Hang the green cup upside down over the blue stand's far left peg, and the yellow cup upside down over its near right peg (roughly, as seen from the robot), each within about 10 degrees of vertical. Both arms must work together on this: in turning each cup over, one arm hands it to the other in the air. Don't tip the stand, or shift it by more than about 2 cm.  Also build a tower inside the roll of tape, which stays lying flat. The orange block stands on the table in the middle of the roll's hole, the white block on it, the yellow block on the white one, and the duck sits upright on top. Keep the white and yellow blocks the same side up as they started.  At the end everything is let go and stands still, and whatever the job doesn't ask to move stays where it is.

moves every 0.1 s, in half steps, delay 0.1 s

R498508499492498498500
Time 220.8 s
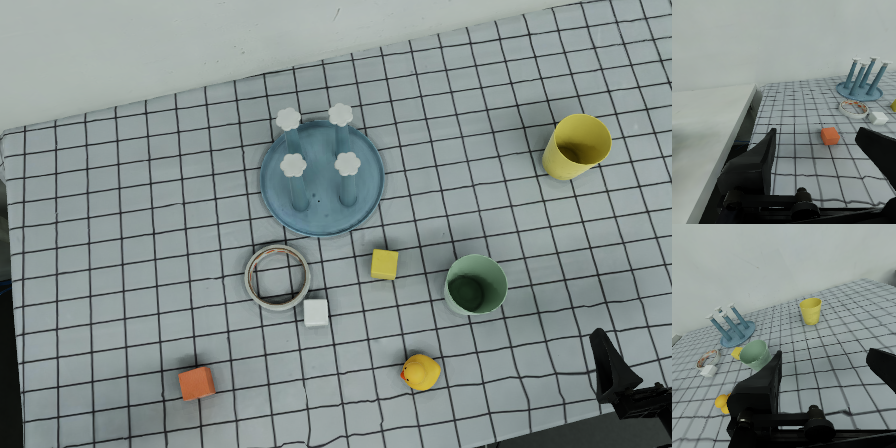C574 R580659271483539591597521509101 L436656232478533592597511520101

R497516497483496495500
R490522499470492490500
R487520503461488483500
R469498516459478476500
R453480529458468472500
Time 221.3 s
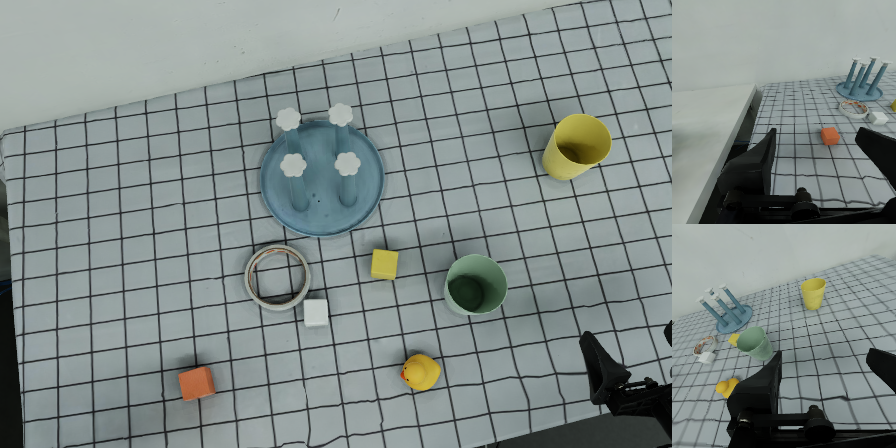C574 R578664270481556581598518510101 L436656232478533592597511520101

R425460548465456470500
R404450561471448469500
R388472554471444469500
R381500540470440467500
R393530520471446469500
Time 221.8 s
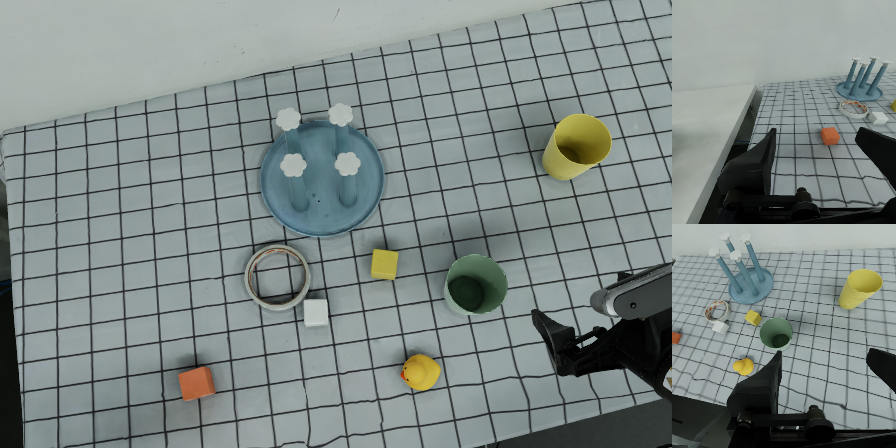C574 R561657279473579556592503540101 L436656232478533592597511520101

R406546510475454470500
R430548506483468479500
R448542509491478487500
R470530510498488493500
R480518513501492498500
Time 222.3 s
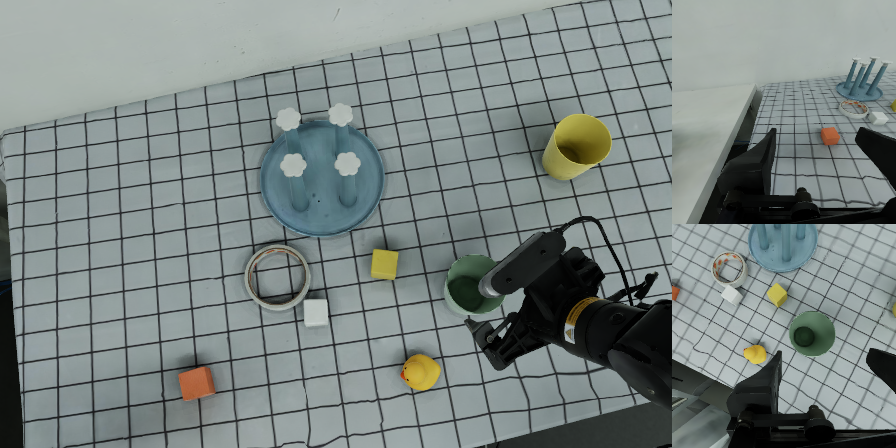C574 R546667280475591534579498561101 L436656232478533592597511520101

R486504513
R489498511
R491496510
R492496508
R493496509
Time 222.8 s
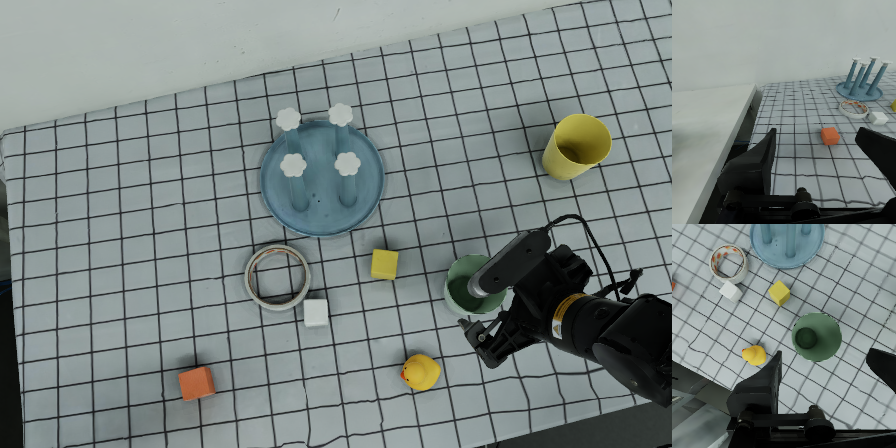C574 R544669281476591534577497563101 L436656232478533592597511520101

R493496509
R494498507
R495498503
hold
hold
hold
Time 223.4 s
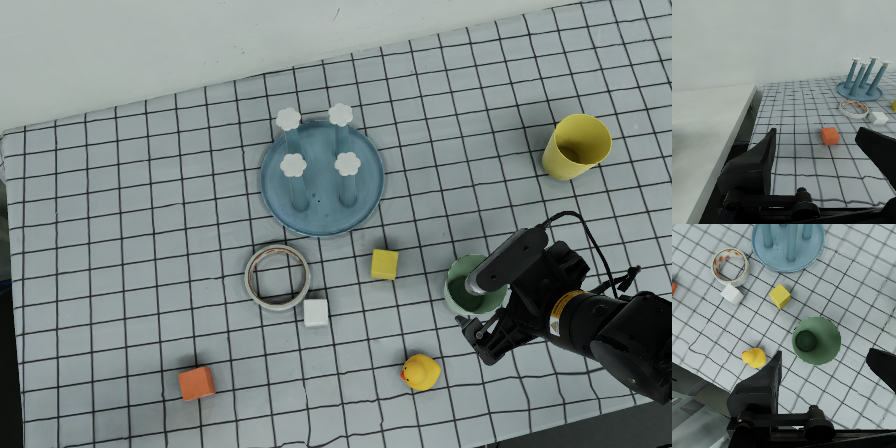C574 R543668282475590535577497564101 L436656232478533592597511520101

hold
R494518507 L504510499494500492495
R486534515 L510520501488502484495
R482552522502500501500 L520528503479502469490
R480560521 L531530507475502454492
R485554517 L542518514473498439500
R491546512 L551510518472496430500
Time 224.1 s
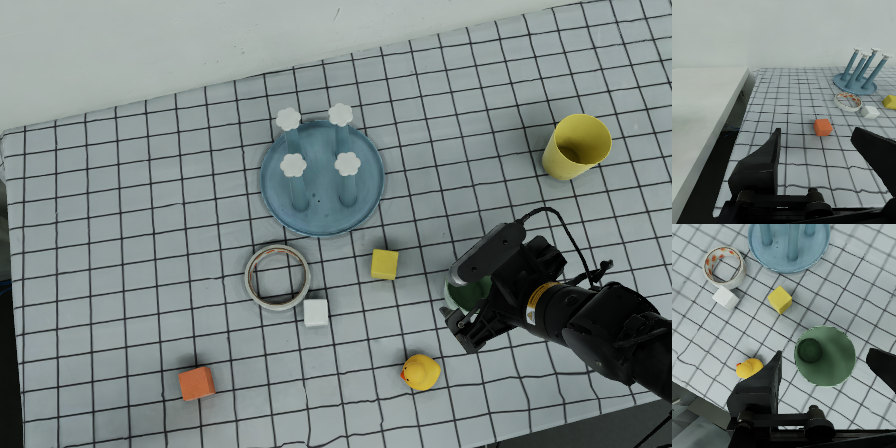C574 R539677286474590535577498564101 L440662232486549586598494520089

R496532505 L557492526474490422500
R501522502 L562482530474488420500
R503514497501498498495 L565466534475484418500
R505510495501498498495 L569456537475482418500
R505508495499498496490 L571444542477478419500
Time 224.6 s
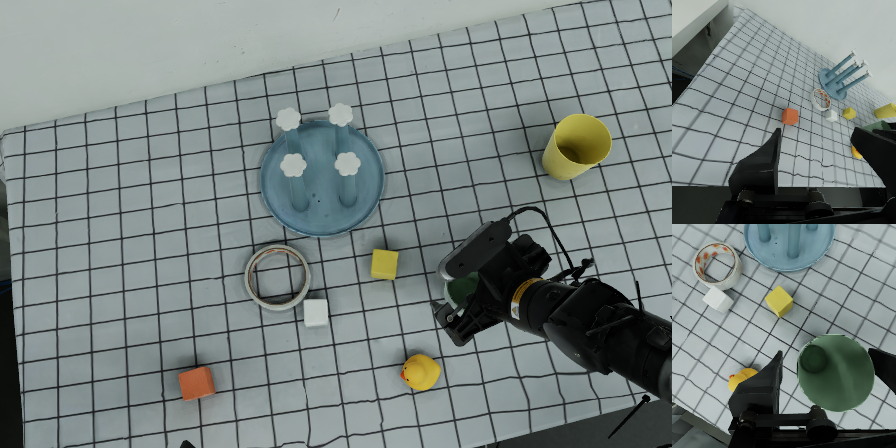C574 R538680287473590536577498564098 L450658237507564576583454532089

R507508496499498496490 L573438545474476420500
R507508496499498496490 L575432545472476422500
R505506495499500498490 L577426546470476421500
R505506495499500498490 L582420547467476423500
R505504495499500498490 L585416546465476424500
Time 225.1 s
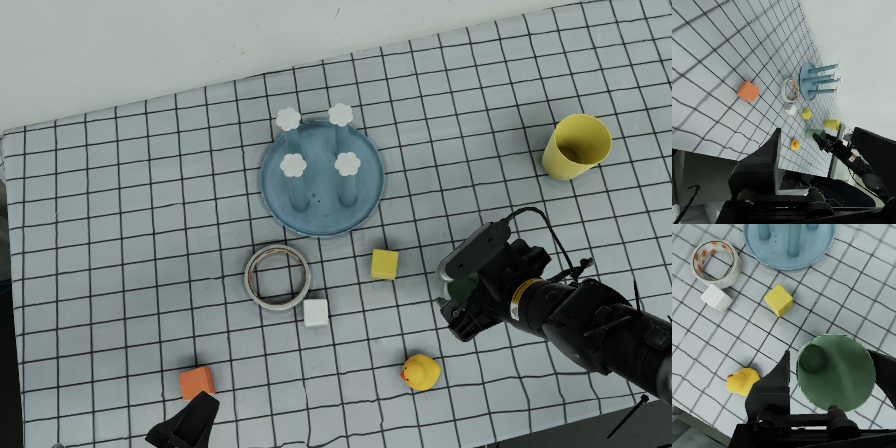C574 R538681287474590536577497564078 L466642248532566568536425556089

R504504495499500498490 L587414547460476427500
R503502497498500499490 L589414545456476428500
R497484497497504503490 L586422540458480435500
R493464496496506507495 L584432535460482443500
R480444497490520520495 L571452530466488458500
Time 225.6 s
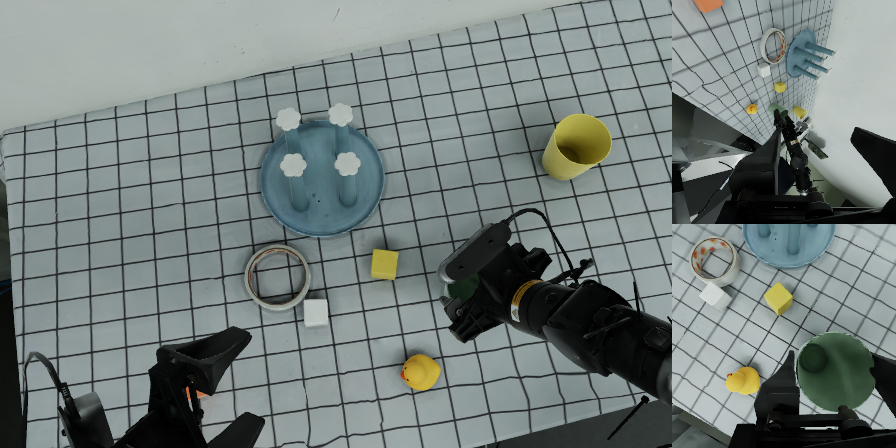C574 R539681287475590535577497563072 L480627257549564559494434575089

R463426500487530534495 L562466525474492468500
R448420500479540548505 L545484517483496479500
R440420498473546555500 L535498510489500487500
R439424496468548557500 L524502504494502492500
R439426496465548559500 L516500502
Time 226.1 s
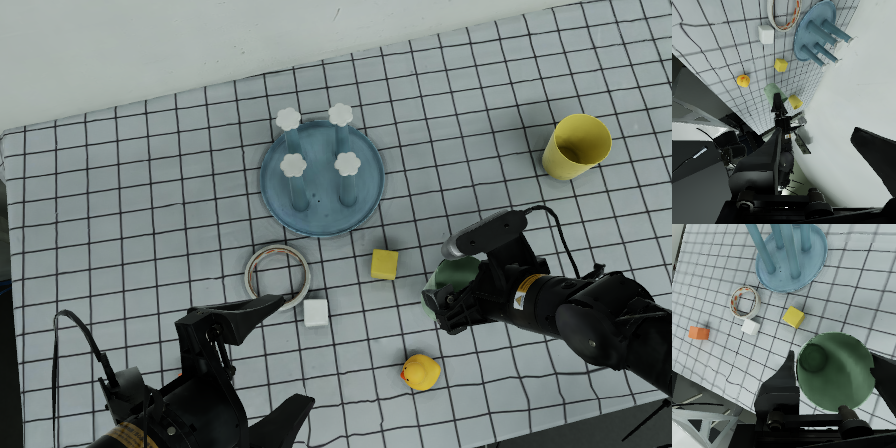C574 R529669284459587528588529539072 L489622262557563553479448583089

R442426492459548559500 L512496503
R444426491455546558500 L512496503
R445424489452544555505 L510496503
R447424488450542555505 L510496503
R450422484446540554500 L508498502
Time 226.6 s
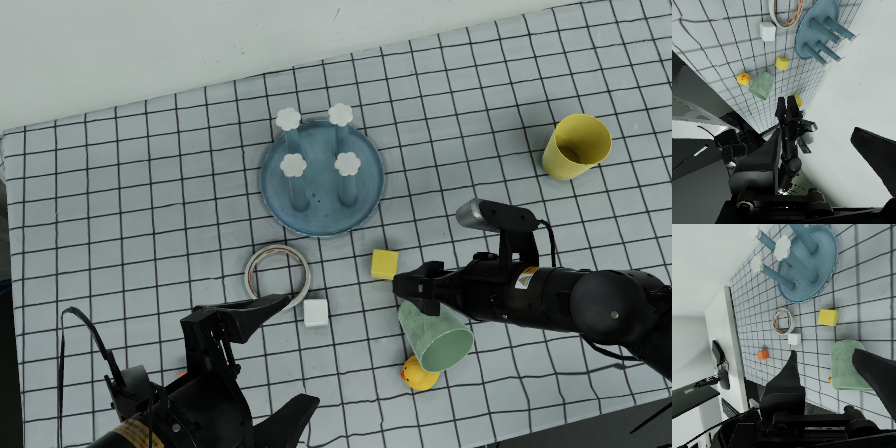C574 R519659282440577520579562500066 L490622262557562553479449583089

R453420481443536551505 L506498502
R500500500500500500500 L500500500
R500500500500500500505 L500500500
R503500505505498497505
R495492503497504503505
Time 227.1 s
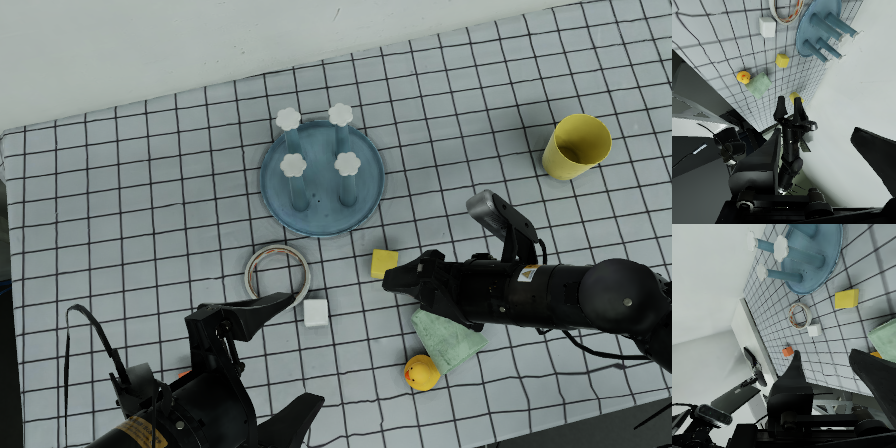C574 R516654280431571515568570477057 L491622262558562553479449583089

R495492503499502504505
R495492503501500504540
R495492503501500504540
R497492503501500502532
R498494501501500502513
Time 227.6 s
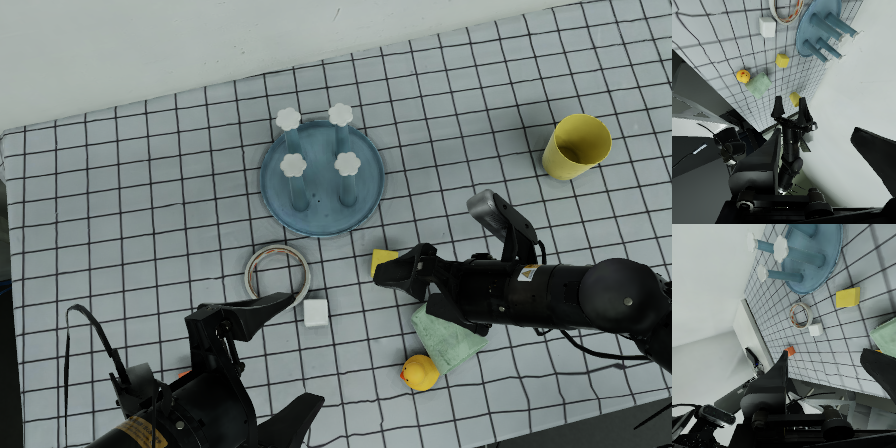C574 R515654280431571515567571476091 L491622262558562553479449583089

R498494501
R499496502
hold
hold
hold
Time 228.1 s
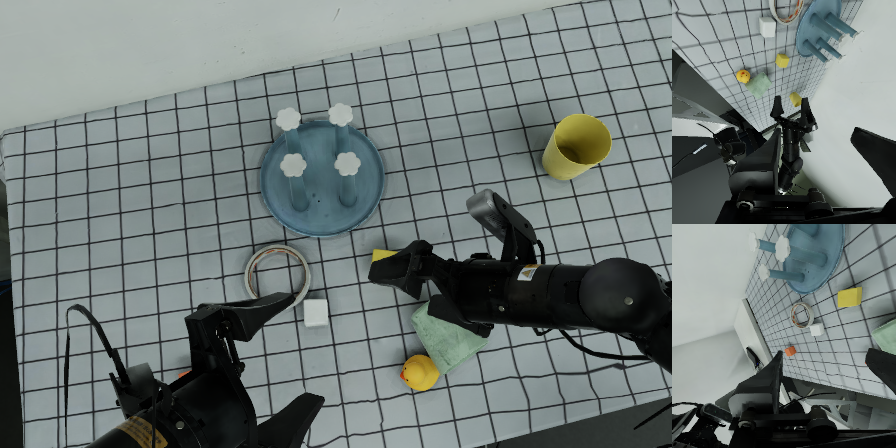C574 R515653280430570515566571476099 L491622262558562553479449583089

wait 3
R505506497504496493495
R512514495509490488495
R523528492517480476490
R535540487524470467490
R547550480531458457493
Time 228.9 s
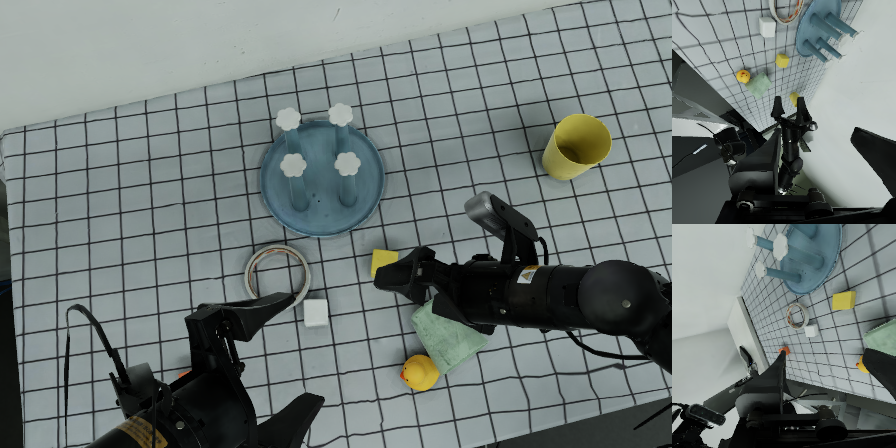C574 R517656279434574515572567484089 L491622262558562553479449583089

R554556476532452451500
R562558469531444448500
R567558467529440448500
R562554469523444452500
R555550472518448457500
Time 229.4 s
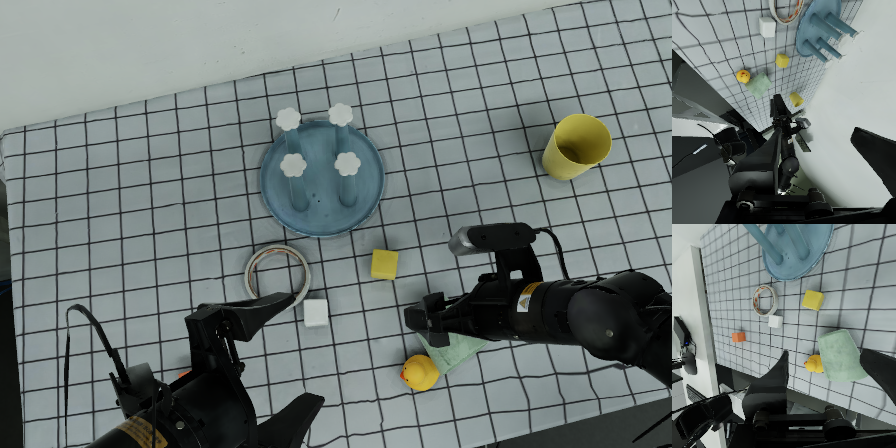C574 R529667274458590512588538528085 L491622262558562553479449583089

R541544478513458468500
R532544482507468475500
R520540489503480482500
R510534492501488488500
R507522498502494492500
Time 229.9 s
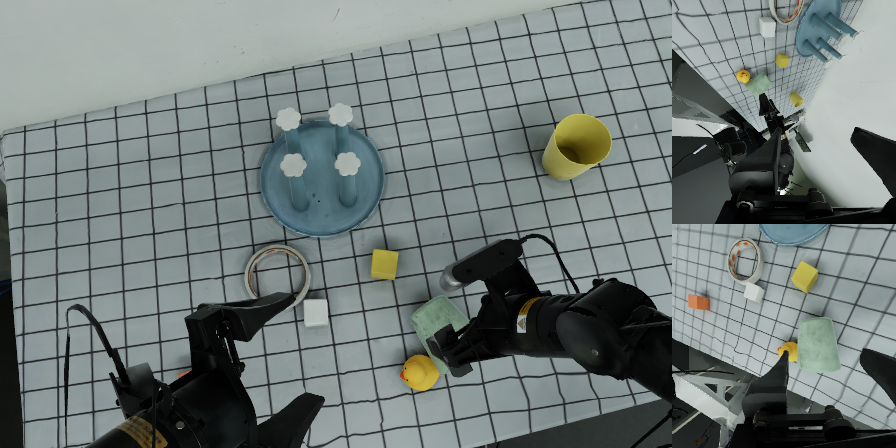C574 R534673271469595510585523547085 L491622262558562553479449583089

R504514501
R504510501
R504510501
R504508501
R504508501
